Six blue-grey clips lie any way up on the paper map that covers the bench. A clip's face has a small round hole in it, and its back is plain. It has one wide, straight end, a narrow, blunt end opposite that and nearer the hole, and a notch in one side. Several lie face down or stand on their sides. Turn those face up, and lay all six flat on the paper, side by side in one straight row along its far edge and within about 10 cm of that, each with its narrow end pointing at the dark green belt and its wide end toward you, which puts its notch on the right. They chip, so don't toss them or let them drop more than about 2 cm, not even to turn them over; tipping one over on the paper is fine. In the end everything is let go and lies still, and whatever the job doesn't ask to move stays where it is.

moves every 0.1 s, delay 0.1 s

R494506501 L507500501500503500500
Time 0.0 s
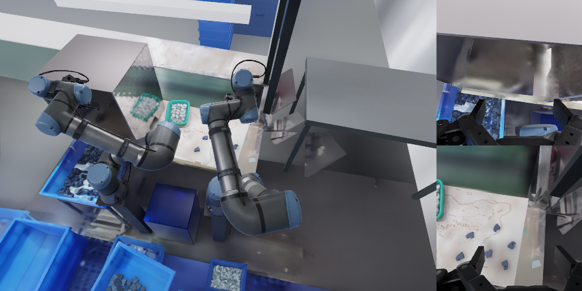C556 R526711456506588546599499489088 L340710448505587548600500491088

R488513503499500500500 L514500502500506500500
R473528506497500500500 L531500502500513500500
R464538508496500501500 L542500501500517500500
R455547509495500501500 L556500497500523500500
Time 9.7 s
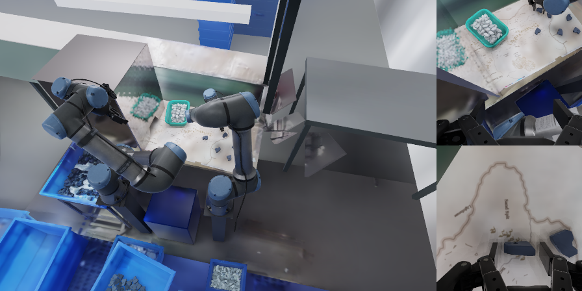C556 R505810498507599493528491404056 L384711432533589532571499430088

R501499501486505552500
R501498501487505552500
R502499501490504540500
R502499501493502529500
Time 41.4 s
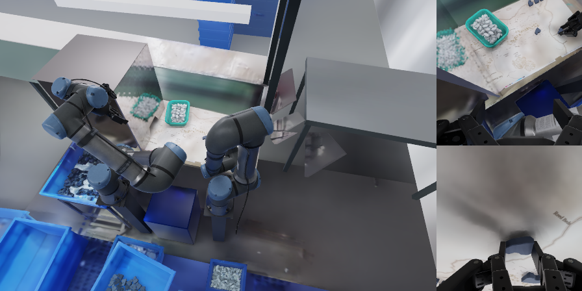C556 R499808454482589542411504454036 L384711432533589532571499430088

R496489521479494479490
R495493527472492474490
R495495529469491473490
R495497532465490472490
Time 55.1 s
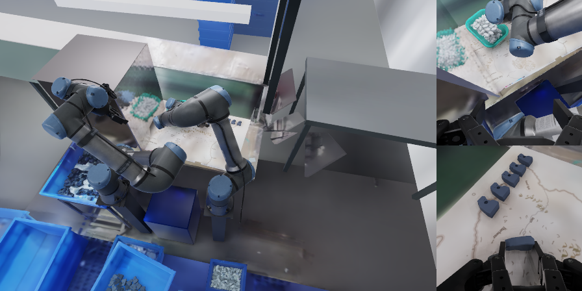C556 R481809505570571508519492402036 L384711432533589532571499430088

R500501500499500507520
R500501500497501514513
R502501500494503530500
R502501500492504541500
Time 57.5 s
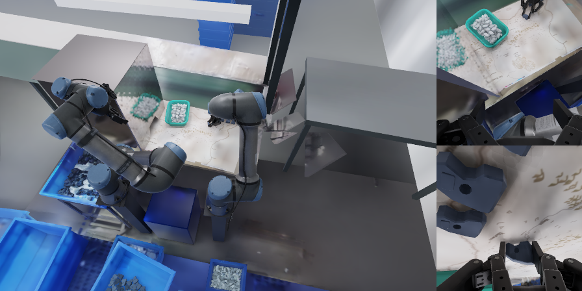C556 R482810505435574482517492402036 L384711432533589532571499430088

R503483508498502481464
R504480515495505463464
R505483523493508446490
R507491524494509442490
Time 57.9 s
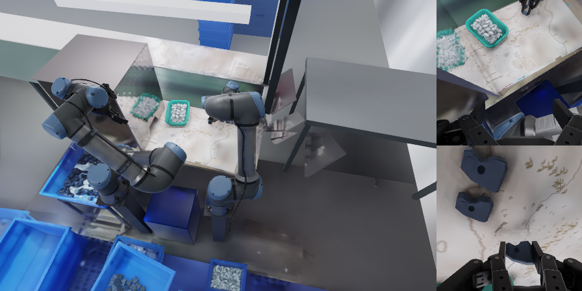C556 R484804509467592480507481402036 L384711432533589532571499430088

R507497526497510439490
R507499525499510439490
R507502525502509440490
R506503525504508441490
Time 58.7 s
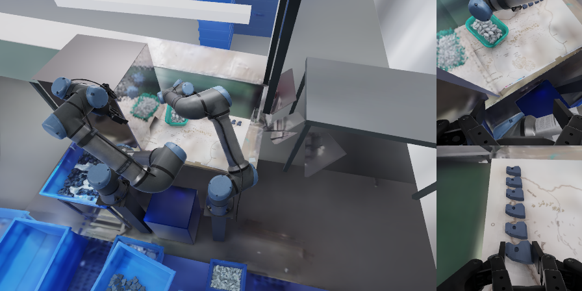C556 R488806523570568478471499404036 L384711432533589532571499430088

hold
hold
hold
hold
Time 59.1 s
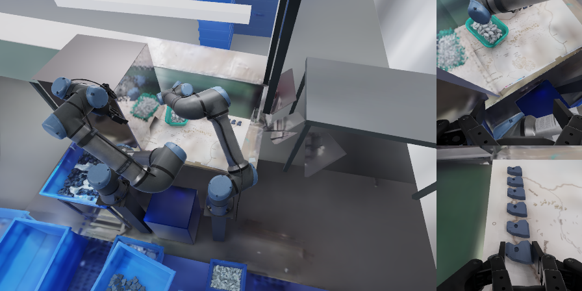C556 R488808523572567479471500404036 L384711432533589532571499430088

R500503499
R501507499
R501507499
R500506500
R500504500
R500503500
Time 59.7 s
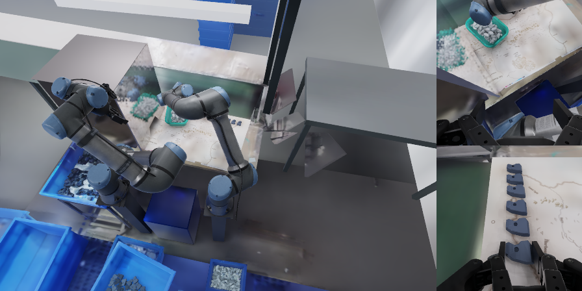C556 R488809523571567479472500404036 L384711432533589532571499430088

R500497500499500501520
R500493500500500501520
R503472496502500508520
R507453494505500515513
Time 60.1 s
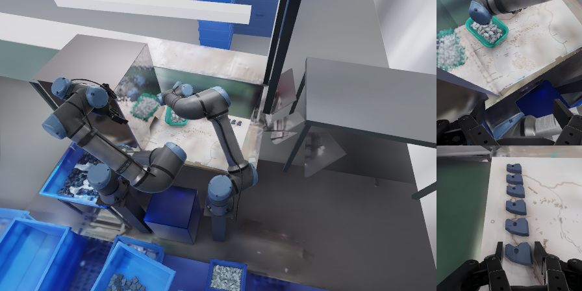C556 R488808523570568479472499404049 L384711432533589532571499430088

R511438488508500527532
R513436486510500534532
R514436483512500539532
R514437484512500538520
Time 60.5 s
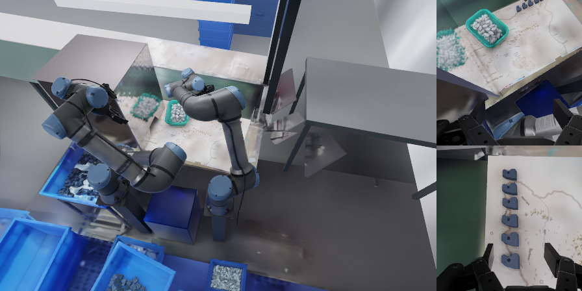C556 R492784518537592488472499404080 L384711432533589532571499430088

R511452488509501529507
R508465492506500521500
R504485496503500510500
R502493498501500504500
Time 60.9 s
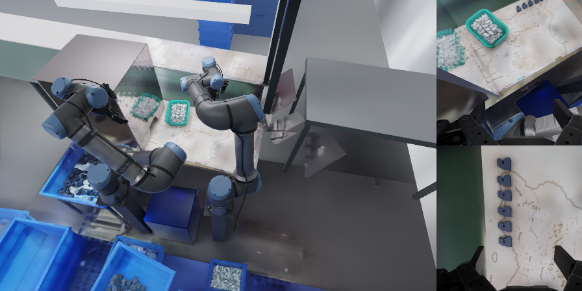C556 R495770514508600497472499404088 L384711432533589532571499430088

hold
hold
hold
hold
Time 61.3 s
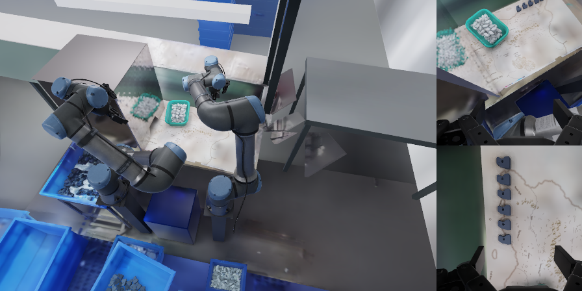C556 R495769514508600497471499404088 L384711432533589532571499430088

hold
hold
hold
hold
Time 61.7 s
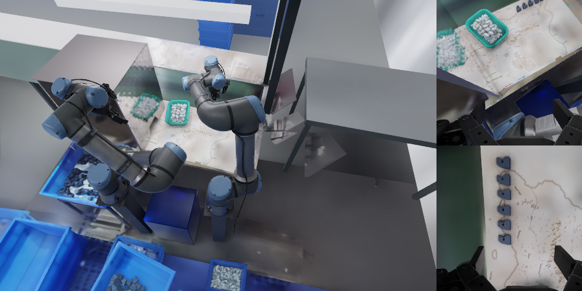C556 R495770514508600497471499404088 L384711432533589532571499430088

hold
hold
hold
hold
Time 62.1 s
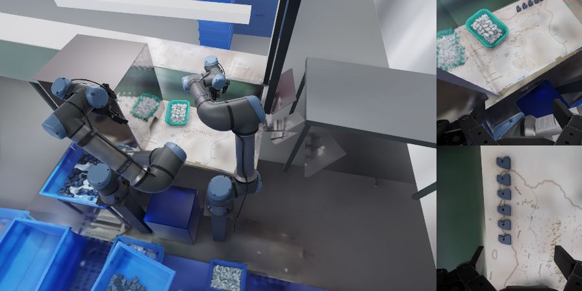C556 R495770514508600497471499404088 L384711432533589532571499430088

hold
hold
hold
hold
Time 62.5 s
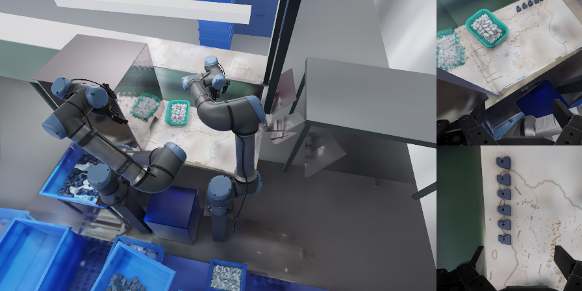C556 R495770514508600497471499404088 L384711432533589532571499430088

done
